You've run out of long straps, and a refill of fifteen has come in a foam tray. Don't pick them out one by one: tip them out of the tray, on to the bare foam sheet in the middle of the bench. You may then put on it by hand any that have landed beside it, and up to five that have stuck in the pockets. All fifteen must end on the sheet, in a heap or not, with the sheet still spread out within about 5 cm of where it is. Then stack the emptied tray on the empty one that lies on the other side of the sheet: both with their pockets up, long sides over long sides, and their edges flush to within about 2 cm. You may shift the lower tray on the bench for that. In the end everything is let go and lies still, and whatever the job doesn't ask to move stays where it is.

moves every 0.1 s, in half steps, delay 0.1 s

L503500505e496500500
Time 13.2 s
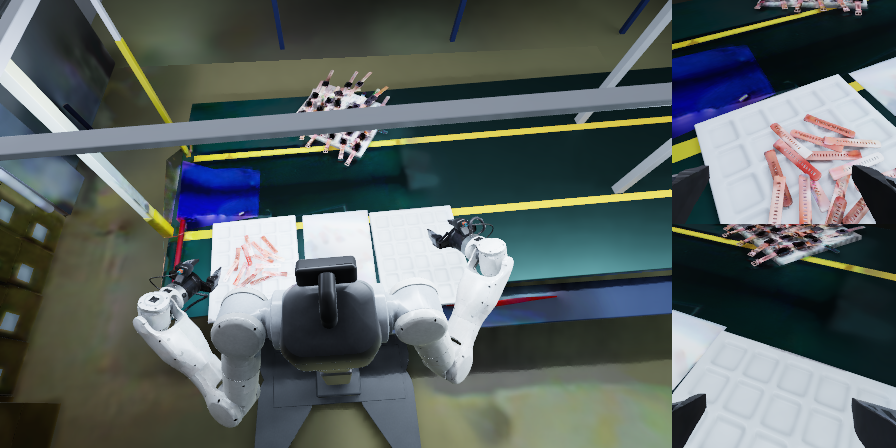C561 R579773396463559572589500546080e566758285 L383769363527558577593504465080e420754262

L507500521505506497500e487496500
L517500541511510494500e470492502
L522506556512512494500e458488501
L531510565513514491500e448482504
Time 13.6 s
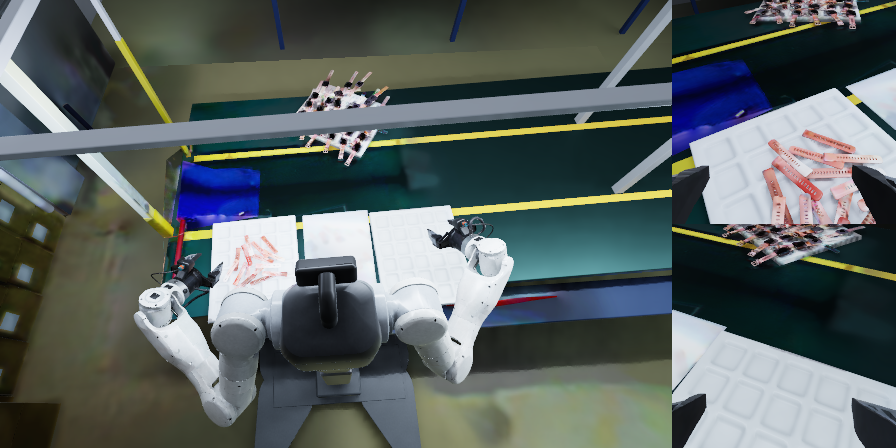C561 R579773396463559572589500546080e566758285 L385769371532552579592504460080e415752262

L535518572513514486500e437476508
L538530573510510481500e431472511
L532544567506504477500e429466514
L523560558499498476500e426460518
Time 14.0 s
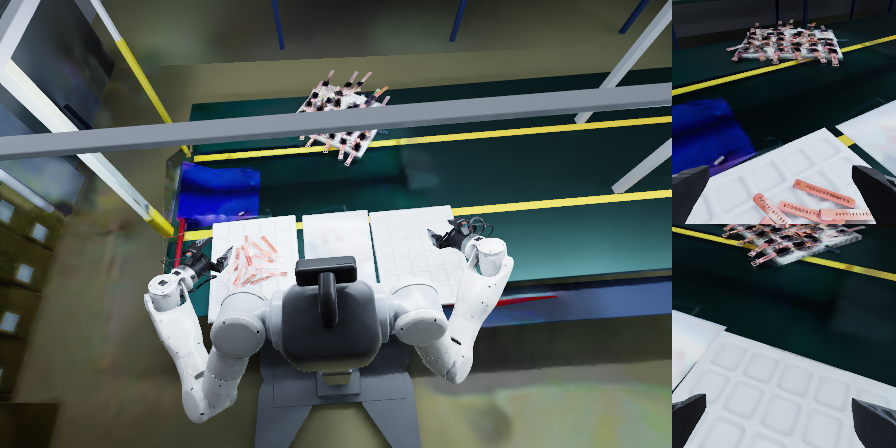C561 R579773396463559572589500546080e566758285 L392772387543538582589497455080e402746265

L508580546492490475500e428456522
L491598530485482479500e431454524
L467618510478474484500e437452526
L448626491472470490500e442450528
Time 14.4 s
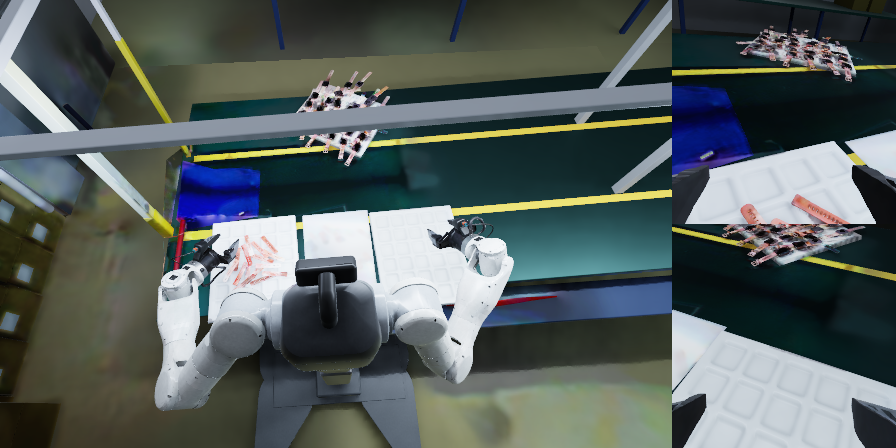C561 R579773396463559572589500546080e566758285 L389789395537537585593479469080e388738269

L429628471469468496500e448452529
L415618458470466502500e456456527
L410604448471468506500e464460526
L418582446477474507500e473466521
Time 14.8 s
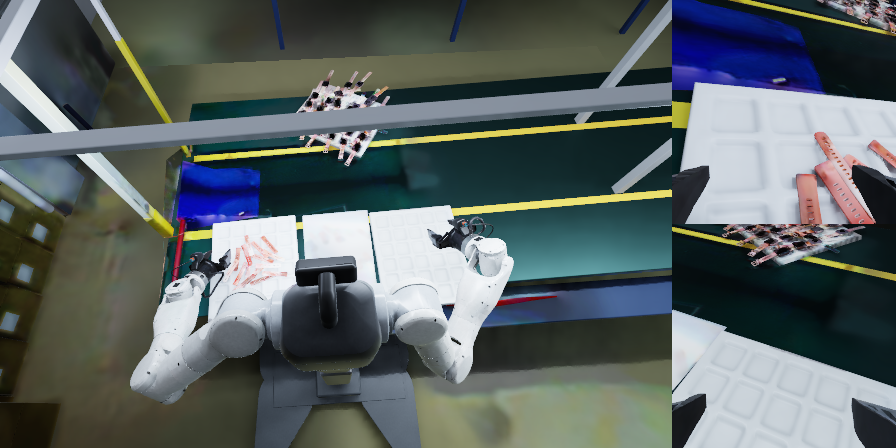C561 R579773396463559572589500546080e566758285 L372812388516554583597475498080e379729274

L433558453482480509500e481476516
L459536469488488506500e489486510
L484514486495496503500e496494505
L495504496
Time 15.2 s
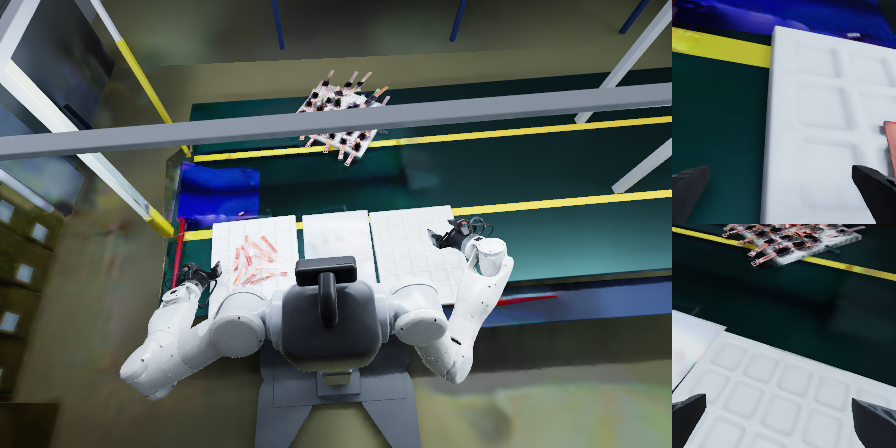C561 R579773396463559572589500546080e566758285 L363820382506561579597479509080e376725277

hold
hold
hold
L498504501500500500462
L499506503497500499462
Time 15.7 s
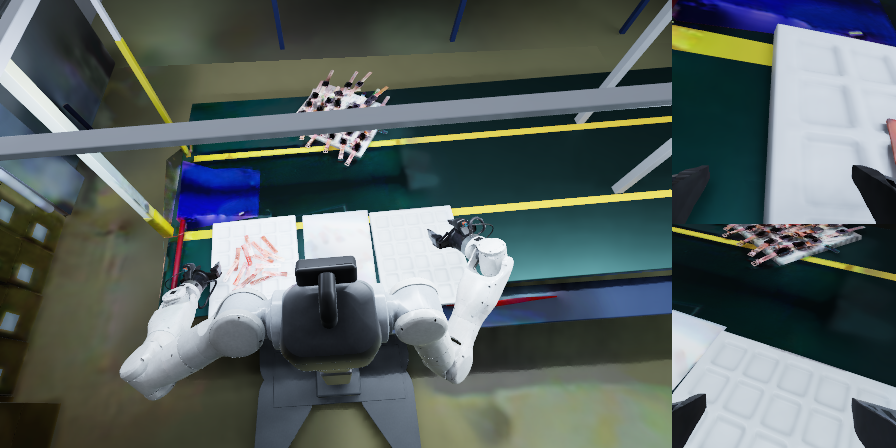C561 R579773396463559572589500546080e566758285 L363820382506562579597479509066e376725277

L503504505497500499476
L503504505497500499494
L502504504
L500504504
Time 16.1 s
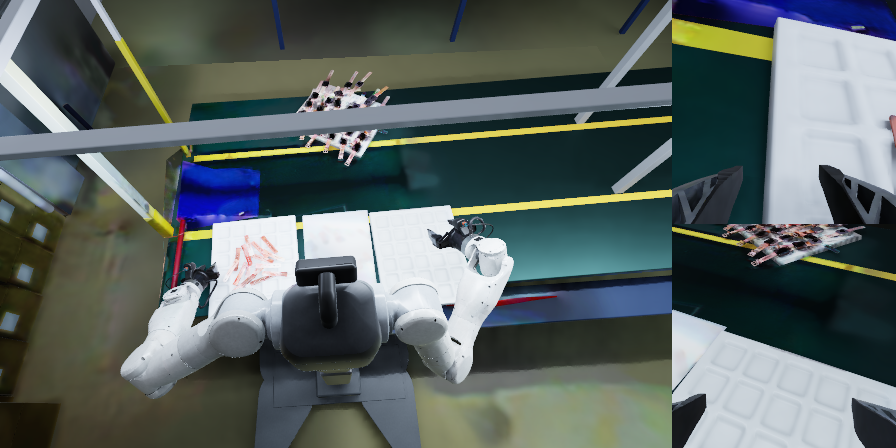C561 R579773396463559572589500546080e566758285 L363821383506563578597479510043e376726278

L500506504
L502508504497500499500
L504508503
L502502504
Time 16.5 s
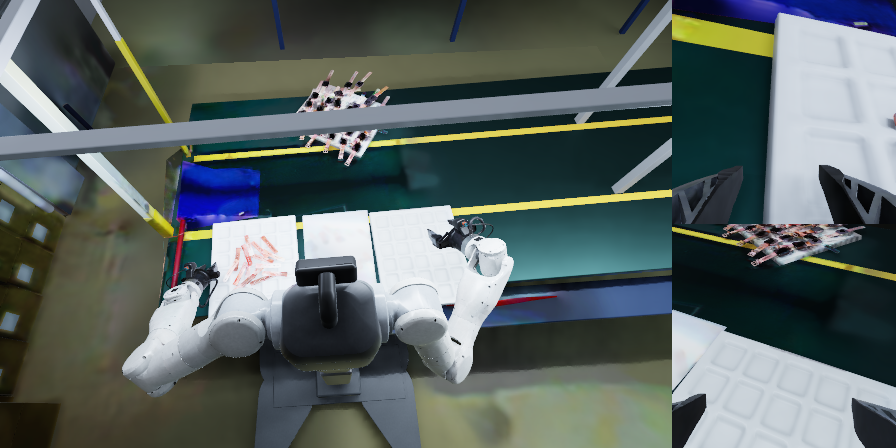C561 R579773396463559572589500546080e566758285 L363823383506564577597479510043e376727279

L502504504
L502506504497500499500
L502508504
L500506504497500499500
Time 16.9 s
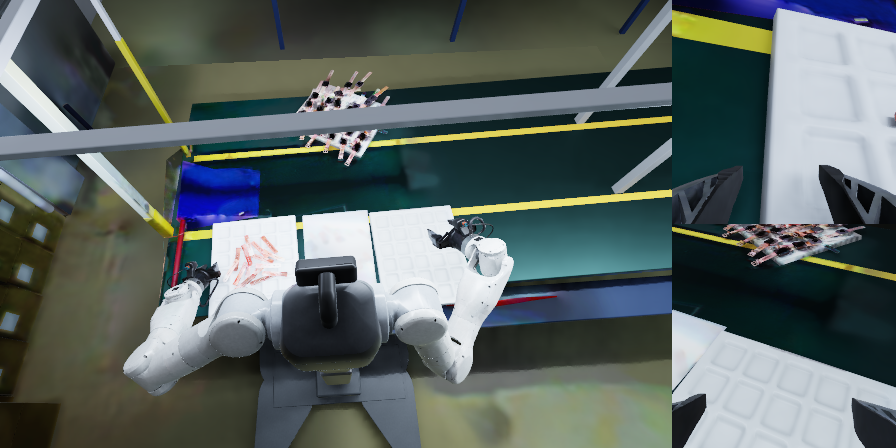C561 R579773396463559572589500546080e566758285 L364824384506564576597479510043e376728280

L502508504
L502506504497502499500
L502508504
L500506504498500501500
